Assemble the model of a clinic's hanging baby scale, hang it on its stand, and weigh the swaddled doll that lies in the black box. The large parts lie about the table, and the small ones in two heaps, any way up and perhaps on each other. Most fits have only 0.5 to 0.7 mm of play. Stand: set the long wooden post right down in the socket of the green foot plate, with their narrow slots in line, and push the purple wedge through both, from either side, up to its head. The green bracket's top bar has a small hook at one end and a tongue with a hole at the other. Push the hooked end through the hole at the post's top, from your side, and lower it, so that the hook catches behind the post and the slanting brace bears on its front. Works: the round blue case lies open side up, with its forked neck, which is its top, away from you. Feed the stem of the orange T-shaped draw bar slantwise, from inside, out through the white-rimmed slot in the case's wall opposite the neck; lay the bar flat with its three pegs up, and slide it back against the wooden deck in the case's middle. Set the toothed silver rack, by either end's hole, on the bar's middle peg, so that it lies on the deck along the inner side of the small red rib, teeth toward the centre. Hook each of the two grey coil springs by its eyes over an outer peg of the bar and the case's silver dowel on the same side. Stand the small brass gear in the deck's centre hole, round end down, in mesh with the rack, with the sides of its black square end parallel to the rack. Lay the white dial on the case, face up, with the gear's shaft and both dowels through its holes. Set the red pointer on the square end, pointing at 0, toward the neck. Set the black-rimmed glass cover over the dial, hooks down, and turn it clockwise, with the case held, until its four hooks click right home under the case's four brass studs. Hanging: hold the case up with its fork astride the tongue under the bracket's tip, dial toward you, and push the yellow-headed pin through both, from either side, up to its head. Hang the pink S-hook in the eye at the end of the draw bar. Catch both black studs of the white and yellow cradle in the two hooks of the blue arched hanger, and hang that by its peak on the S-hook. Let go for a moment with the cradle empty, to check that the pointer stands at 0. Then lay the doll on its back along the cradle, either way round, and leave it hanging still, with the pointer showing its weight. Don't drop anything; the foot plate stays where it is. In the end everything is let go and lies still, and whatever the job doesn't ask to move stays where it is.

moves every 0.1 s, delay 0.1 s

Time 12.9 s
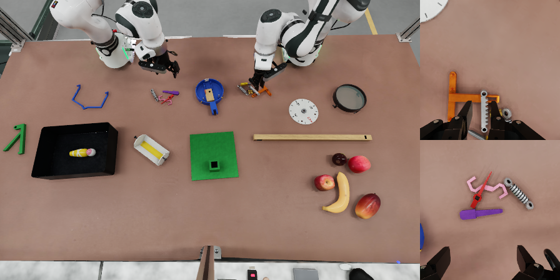C570 R440710412501600501403500525089e366562453 L558719399509599486417500444028e615563448

hold
hold
L501498499
L501498500
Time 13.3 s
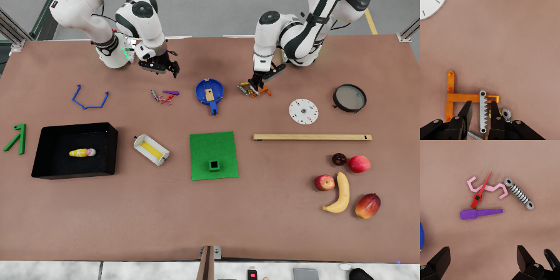C570 R440710412501600501403501525089e366562453 L558720399509599487417501444028e614563447

L502498500
L501498500
L501498500
L501498500
L501498501
L501498501
L501498501
L501498501
L501498501
L501498501
L501498501
L501499501
L501499502
L502500502
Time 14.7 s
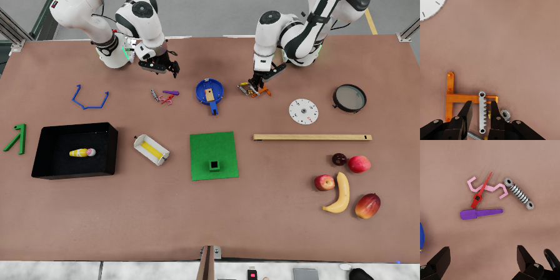C570 R440710412501600501403501525089e366562453 L557719399509599487417500444028e614563447

hold
hold
hold
hold
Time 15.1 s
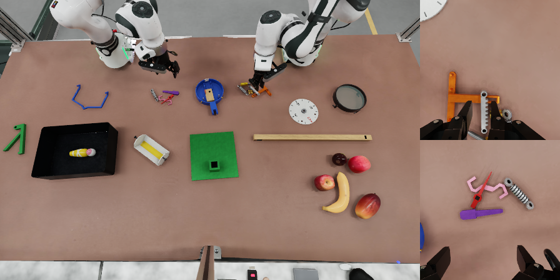C570 R440710412501600501403501525089e366562453 L558719399509599487417500444028e614563447

hold
L499504499500500498500
L499509498
L499518497501499496500
L500528496503498495500
L500533496503498495500
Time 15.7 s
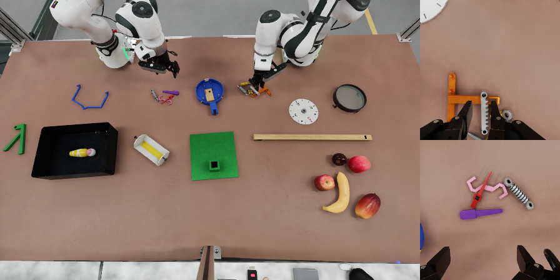C570 R440710412501600501403501525089e366562453 L558720399510598485417500445028e614563447

L499535494503498496500
L496531493503498498500
L495526494503498499500
L495520494
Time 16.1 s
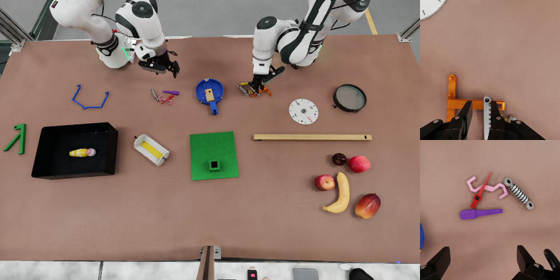C570 R440710412501600501403501525089e366562453 L560726399513598487417504445028e609564442

L496515494
L496512494
L496511494
L496510494
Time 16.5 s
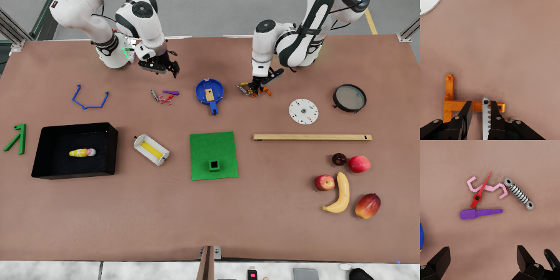C570 R440710412501600501403501525089e366562453 L559727399513598488417504444028e606565439

L496510494
L497510496
L498509498
L499507500
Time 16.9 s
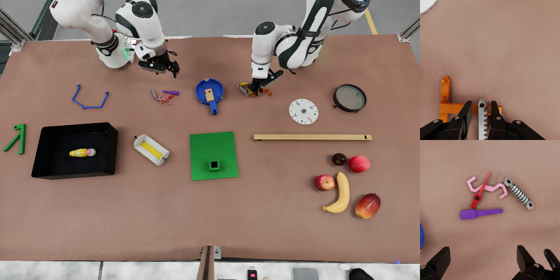C570 R440710412501600501403501525089e366562453 L559729398513598488418504443028e605566438

L499503501
hold
L499497502
L500496501
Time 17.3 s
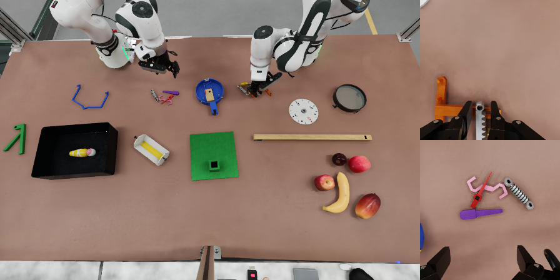C570 R440710412501600501403501525089e366562453 L558731398514598489418506443028e603567435

L501496501
L502496500
L502496500
L502496500
L502496500
L502496500
L502497501
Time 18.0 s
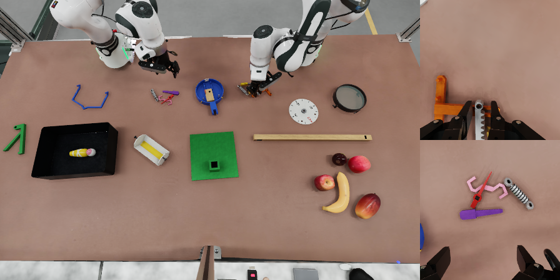C570 R440710412501600501403501525089e366562453 L558731398514598489418505443028e603567436

L503498501
L504499502
L503500502
L502500501
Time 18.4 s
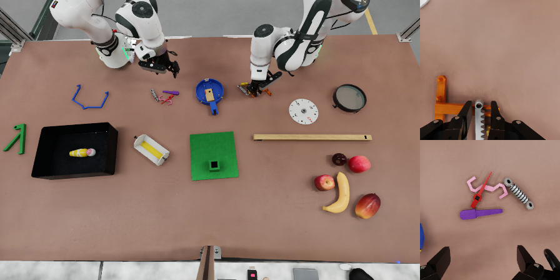C570 R440710412501600501403501525089e366562453 L558730398513598489418505443028e603567436

hold
hold
hold
L500500500500501500473
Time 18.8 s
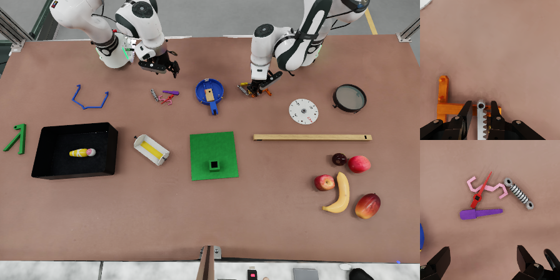C570 R440710412501600501403501525089e366562453 L559730398514598489418505443028e604567436

L500500500500501500473
L500500500500501500475
L500500500500500500488
L500500500500500500488
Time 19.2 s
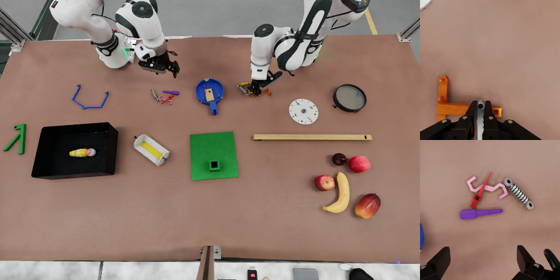C570 R440710412501600501403501525089e366562453 L559730398514598489418505443012e604567437

L500500500500500500488
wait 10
L500498500
L500495500
L499490499500502500490
L499485500500504500490
L497480499502511499490
L496477500504516499490
L494479499506526499490
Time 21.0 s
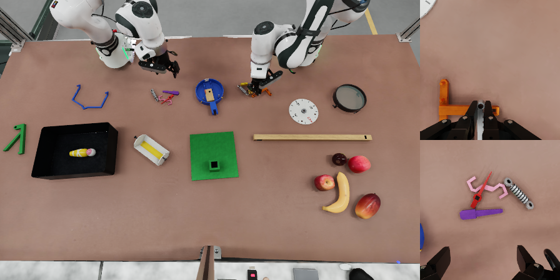C570 R440710412501600501403501525089e366562453 L558726397514598487414506449012e606566439

L492481497507533499490
L489486496508538499490
L487490495509541499490
L484493493509543499490
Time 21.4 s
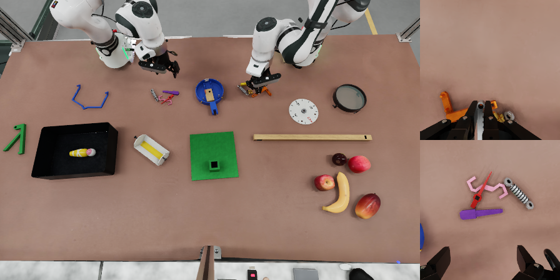C570 R440710412501600501403501525089e366562453 L557721395512599489402509481012e610564443

L481495490509544499490
L479496488509544499490
L477498487509544499490
L476501486508544500490
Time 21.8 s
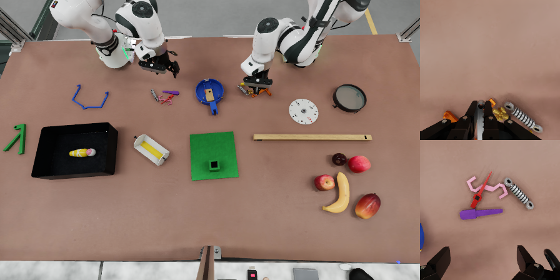C570 R440710412501600501403501525089e366562453 L554718392509599491405511528012e611564444

L474505486508544500490
L474510486508545500490
L474514486509545500490
L474518485509545500490
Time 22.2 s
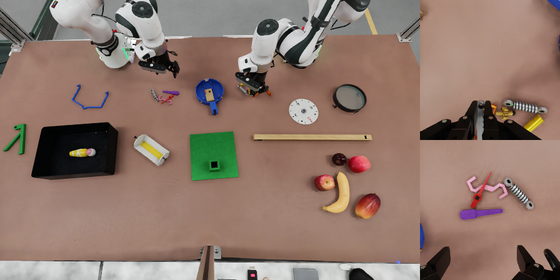C570 R440710412501600501403501525089e366562453 L549716388505600493428509569012e610564442

L475520484508544500490
L476523484508544501490
L477526485507544501490
L479530487507541502490
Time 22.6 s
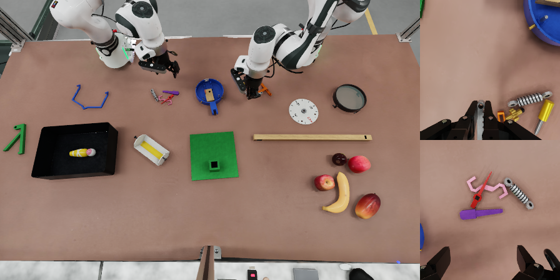C570 R440710412501600501403501525089e366562453 L544718385503600496469504595012e606566438

L479534489507539503490
L480537491506531503490
L482539492505525503490
L484536494504515503490
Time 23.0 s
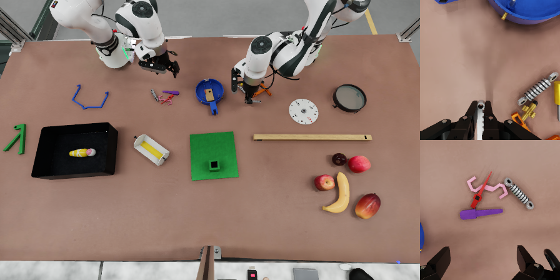C570 R440710412501600500403501525089e366562453 L542723382502600500508500600012e601569432

L486533495503509503490
L487526495502504502490
L489521495502502502490
L490516495
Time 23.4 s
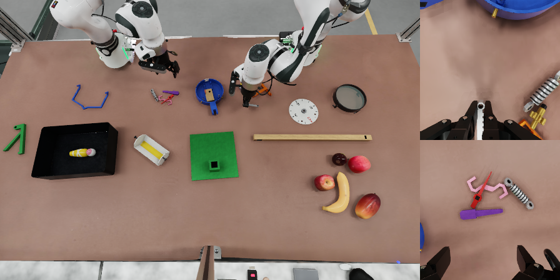C570 R440710412501600500403501525089e366562453 L541729382502600502518498598012e597572427

L490513495
L491513496
L491513496
L493513497
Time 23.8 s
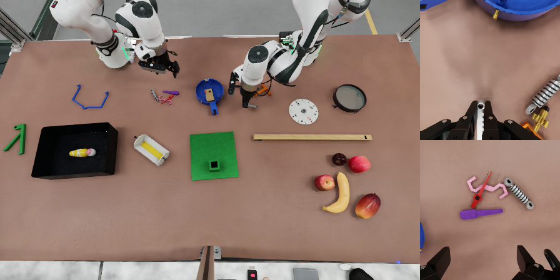C570 R440710412501600500403501525089e366562453 L540730381501600502519498598012e596573426

L495511498
L496507500
L498502501
L499499502
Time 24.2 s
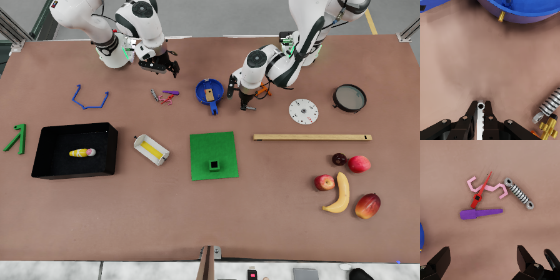C570 R440710412501600500403501525089e366562453 L538733380500600503519497598012e594575423

L501499502
L501499502
L502499502
L502499502
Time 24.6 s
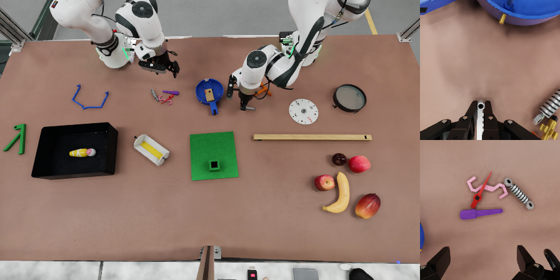C570 R440710412501600500403501525089e366562453 L538733380500600503519497598012e594575423

L502499502
L502499502
L502499502
L502499501
L502499501
L502499501
L502499501
L502499501
L502499501
L502499501
L502499501
L502499501
R499500500500499500460 L502499501500500500514
R499500500500499500460 L502499501500500500509
R499500499500499500460 L502499501500500500509
R500500499500499500475 L500498499
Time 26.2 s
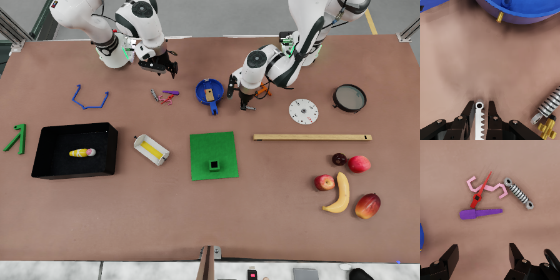C570 R440710412501600501403501525062e366562453 L538734381501600503519497598021e594575423

R500500499500499500491 L497496497
L497496496
L497496496
L497498497
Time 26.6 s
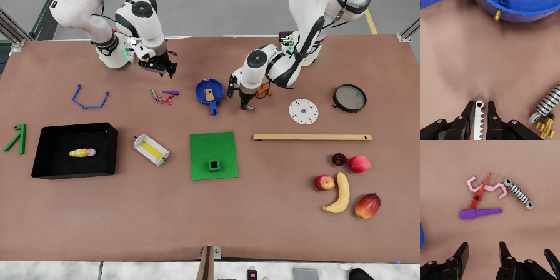C570 R440710412501600500403501525045e366562453 L539733381500600503518497598021e595574424

L498499498
hold
hold
hold
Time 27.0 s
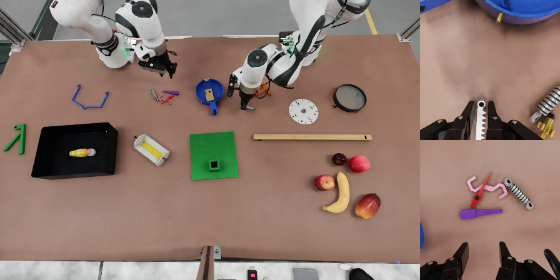C570 R440710412501600500403501524045e366562453 L538733381500600503519497598021e595574424

hold
R501497498502498501500
R501493497504496501500 L499500499
R508488492510492502500 L499495499
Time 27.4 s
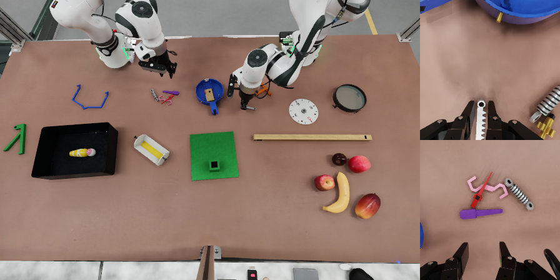C570 R440710412500600501403500522045e365562453 L538733381500600503519497598021e595574424

R517482486515489502500 L499490499
R535480476519486502500 L502477502501496498500
R551483468522484502500 L507465506502493496500
R569495458521485502500 L517455516504485490500
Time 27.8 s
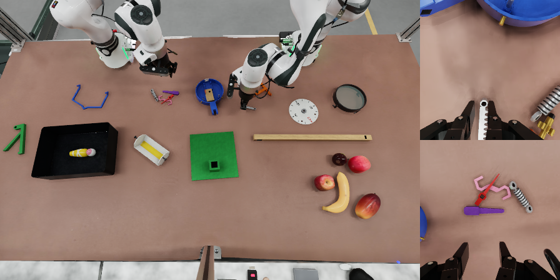C570 R442703408499599513401498510045e367563450 L538730380500600503517497598021e596573425

R581509451520486503500 L526448524504478486500
R589524446517488503500 L537455535504469480500
R591534444516489504500 L544465543503464477500
R590541443515490503500 L548485546502463474500
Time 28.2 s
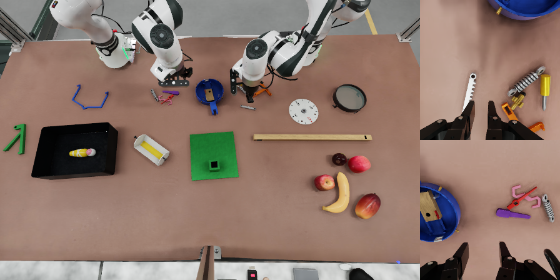C570 R462698396497595530400498495045e384569438 L545718386513599510495490599021e602568433

R589544443515491502500 L550503545500464473500
R583549448514492501500 L545516537499470476500
R578553454514493501500 L539523528497475479500
R564554465512494500500 L528523516497484484500
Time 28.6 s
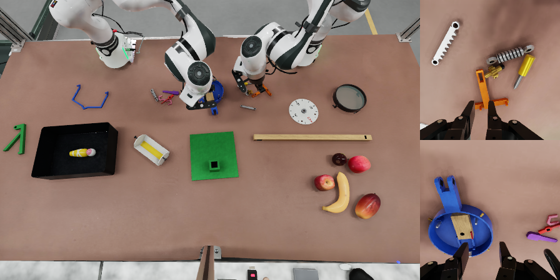C570 R484706382492591540401498484045e407587422 L558716400529593521460492591021e604566437

R552553473510495500500 L520521508497490488500
R536545484507497500500 L513515501497495491500
R524535492505498500500 L509510498497497493500
R515523497504500501500 L507506495496499494500
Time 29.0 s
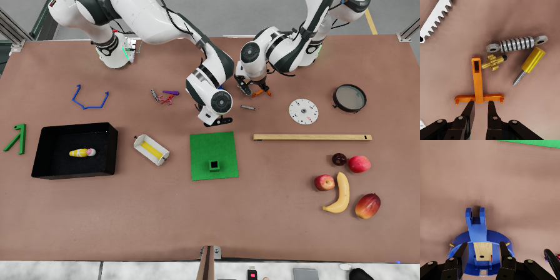C570 R497717374490588547402500479045e418608411 L562720404534590526449495586021e602568435

R509515500503500501500 L506504494496500495500
R506511501503501501500 L506504494496500495500
R504512502503501501500 L506504494496500495500
R502514503503501501500 L504504495497500496500
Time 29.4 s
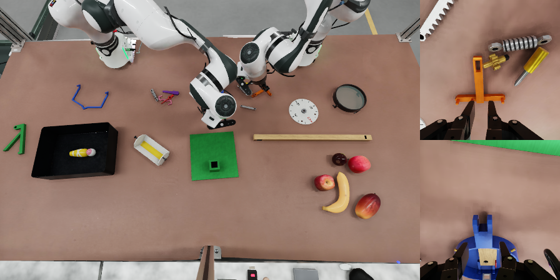C570 R500719373490587547403501477045e420613409 L563721404535590524448497586021e602568435

R502515503503502501500 L503504497499500497500
R502515502 L501502498
R502512501 L500501498
R502506500 L499500498
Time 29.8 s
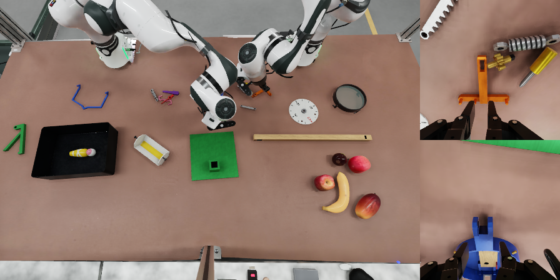C570 R500721373490586549402501478045e421615408 L564722403538590523448500586021e601568434

hold
R501496500
R500495501
R499497501
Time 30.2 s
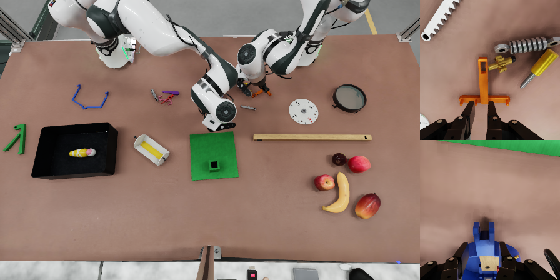C570 R501723373490586550402501478045e421618408 L564722403538589523448500586021e600569433

R498498502
R498498502
R498498502
R498498502
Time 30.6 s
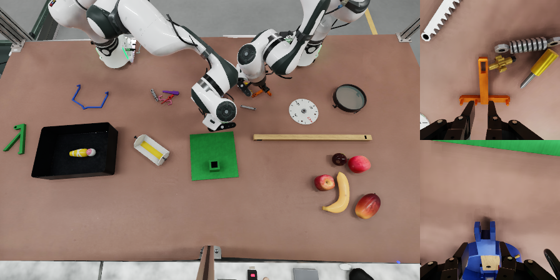C570 R501723373490586550402501479045e421618408 L564722403538589523448500586021e600569433

R498499502
R497499502
R497500502
R497500502
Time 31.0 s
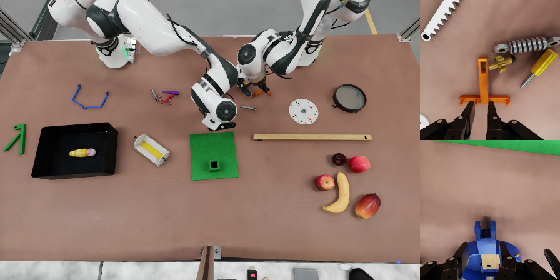C570 R501722373490586550402501479045e421617408 L564722403538589523448500586021e600569433

R498501501
hold
hold
hold
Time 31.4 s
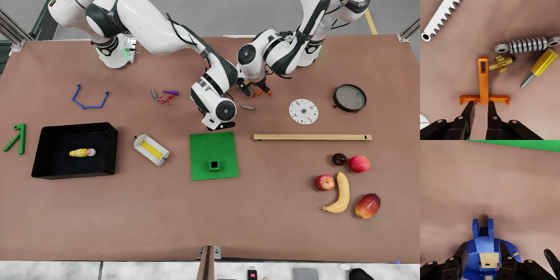C570 R500722374490586550402500479045e421617408 L564722403538589523448500586021e600569433

R501501498
R501501498
R501501498 L502503502500500500507
R501501499 L503508503500500500507
L507516505500500500506
L509525507
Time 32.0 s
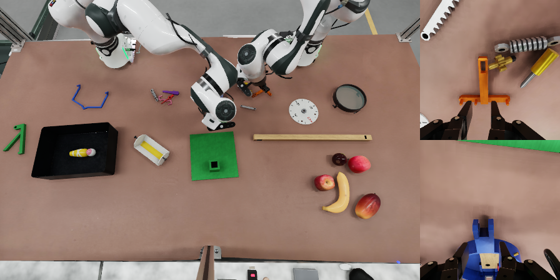C570 R500722374490586550402501480045e421616408 L564722403539589523448500586028e600569433

L509529506
L509529505
L507523502
L505518500
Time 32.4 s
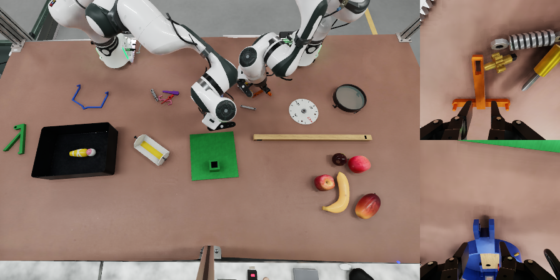C570 R500722374490586550402501479045e421616408 L567728406539589524449499586028e598570431

L503512498
L502509497
L502507497
L502506497
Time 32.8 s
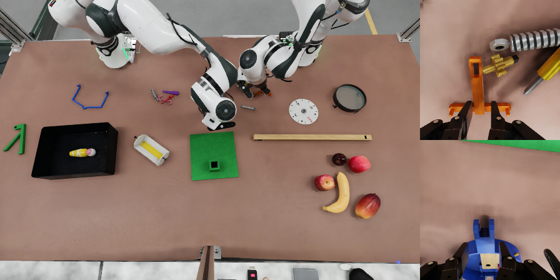C570 R500722374490586550402501479045e421616408 L567730406539589524449499586028e597571430

L502506497
L502506497
L502506498
L501504498
L500502499
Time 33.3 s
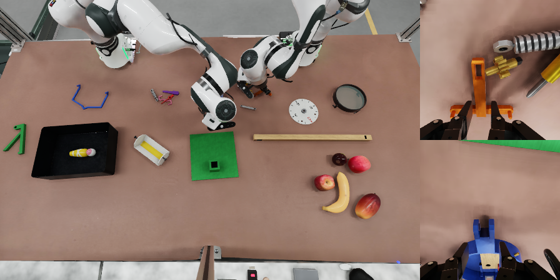C570 R500722374490586550402501479045e421616408 L568731406539589523449500586028e597571430

hold
hold
hold
L499499499500500501472
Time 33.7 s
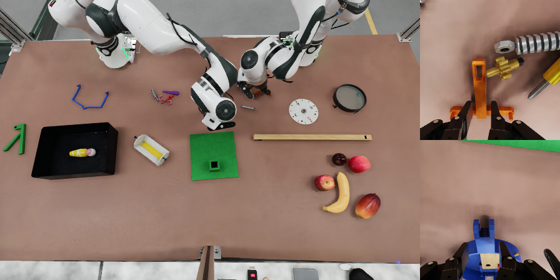C570 R500722374490586550402501479045e421616408 L568732406538589523448500586028e596571429

L499499499500500501472
L499499500500500500475
L500499500500501500487
L500499501500501500487
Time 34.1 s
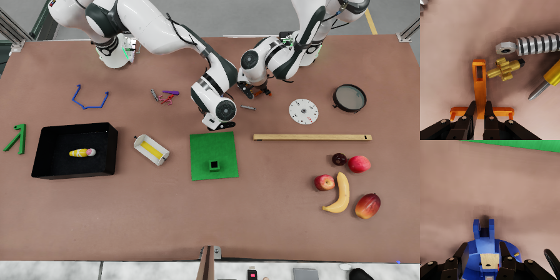C570 R500722374490586550402501479045e421616408 L568732405538590523448500586014e596571429

L500499501500501500487
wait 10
R500503501 L500496500
R499506502 L500494500
R499512505 L499485500500501501490
R498517507 L497476500500503501490
R498518508 L491464499499510502490
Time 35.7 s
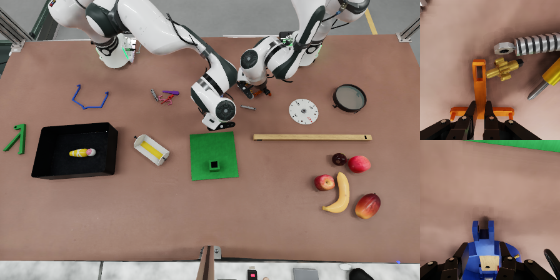C570 R500724374490586550402501479045e421616408 L567731405538590522449500586014e597571430

R499517508 L484455499499517504490
R500512506 L473451497498526505490
R501508505 L464450497497533506490
R502505503 L452457496497539506490
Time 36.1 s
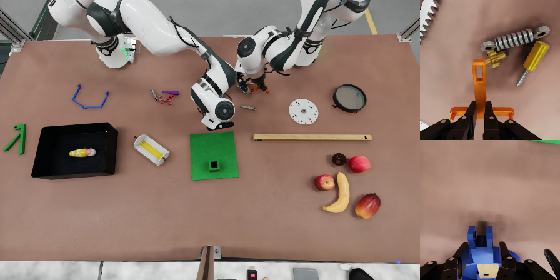C570 R499728376489586549402500479045e421616409 L562721404538591515465500593014e601568436

R502503501 L444465495497542505490
R502502501 L437475494497544502490
R502501501 L432483493497544500490
R502501501 L428491492496544497490
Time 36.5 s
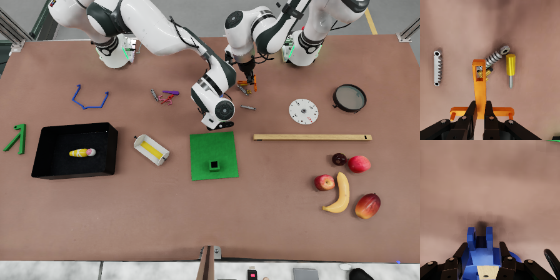C570 R499729377489586549402500479045e422616409 L546711403534594494506504600014e603565443

R502501501 L425499491497544495490
R502501501 L424508491497543492490
R502501501 L424514491497542490490
R502501501 L428520491496541487490
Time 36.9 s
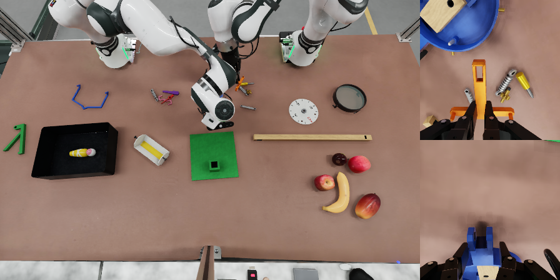C570 R499729376489586549402500479045e422616409 L526708401528592473550510586014e596568442

R502501501 L431522492495541486490
R502501501 L440525493495537485490
R502500501 L448527494495534486490
L461526494495526487490
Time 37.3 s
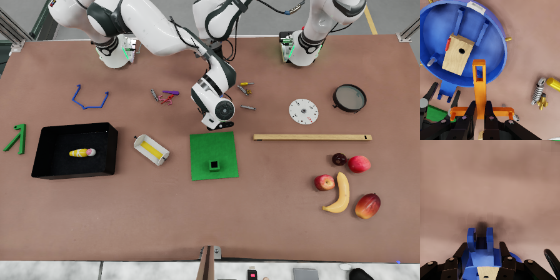C570 R499729377489586549402500479045e422617409 L508712399523587456582508557014e584575438

L471524494496520489490
L481519494497512492490
L488515494499507494490
L492510493499503496490
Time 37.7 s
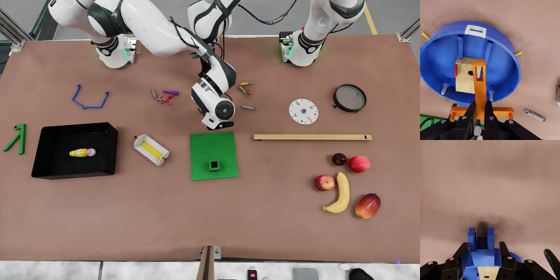C570 R499729377489586549402500479045e422617409 L501718399520583448592502539014e576580436

L495506493499502497490
L495504494499501497490
L496503495
L496504495
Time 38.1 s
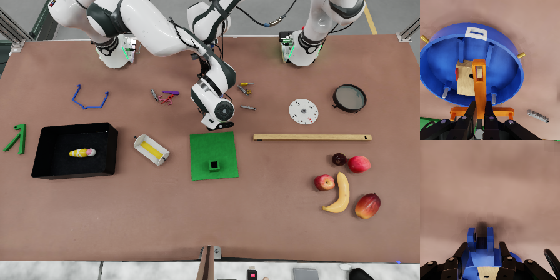C570 R499729377490586550402500479045e421617409 L500719399520583448592502538014e575582436

L496504495
L496504496
L497504498
L498503500
